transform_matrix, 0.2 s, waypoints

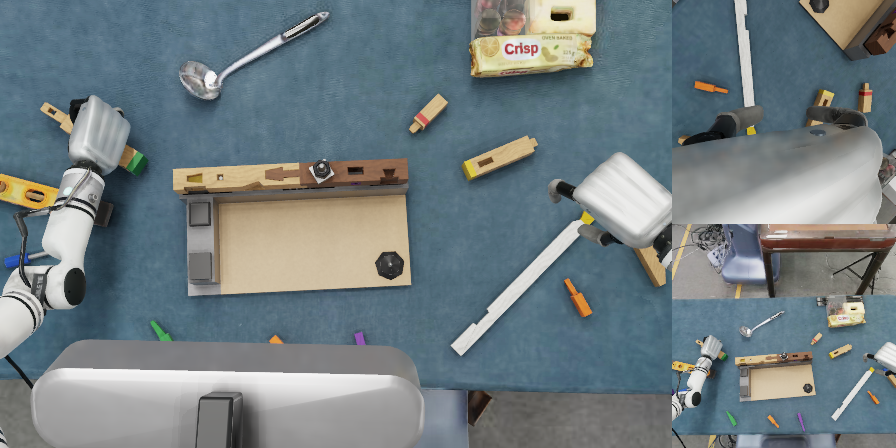R 384 -353 213, -2 28 -96, 72 67 18, 44, tips 3 94 124, -9 132 148, -17 78 93, -35 75 87, -51 83 81. L 540 352 36, 23 44 -87, 87 -49 -2, 31, tips -1 89 121, 19 118 150, 18 81 75, 34 84 73, 51 87 68. Camera 226 -42 1136, 15 0 -99, 0 -100 0
right matrix: -0.692 0.722 -0.018 0.384 0.689 0.668 0.283 -0.353 0.217 0.184 -0.959 0.213; gripper: 0.044; thumb: 0.003 0.094 0.124; index: -0.009 0.132 0.148; middle: -0.017 0.078 0.093; ring: -0.035 0.075 0.087; little: -0.051 0.083 0.081
left matrix: 0.434 0.870 0.232 0.540 0.752 -0.492 0.439 0.352 0.497 -0.016 -0.868 0.036; gripper: 0.031; thumb: -0.001 0.089 0.121; index: 0.019 0.118 0.150; middle: 0.018 0.081 0.075; ring: 0.034 0.084 0.073; little: 0.051 0.087 0.068

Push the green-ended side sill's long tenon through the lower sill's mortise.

right matrix: -0.693 0.721 -0.019 0.384 0.688 0.668 0.282 -0.353 0.216 0.183 -0.959 0.213; gripper: 0.042
left matrix: 0.415 0.875 0.250 0.546 0.757 -0.485 0.438 0.354 0.505 0.007 -0.863 0.092; gripper: 0.000; thumb: -0.001 0.088 0.122; middle: 0.018 0.080 0.075
